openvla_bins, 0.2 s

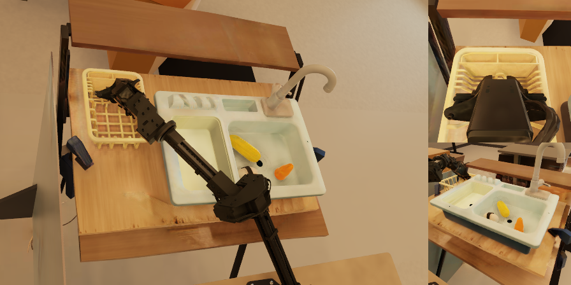R -214 -108 903, -44 -24 86, 89 0 46, 21. Camera 780, 40 -45 -80

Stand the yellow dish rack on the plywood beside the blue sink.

128 127 127 129 128 128 255
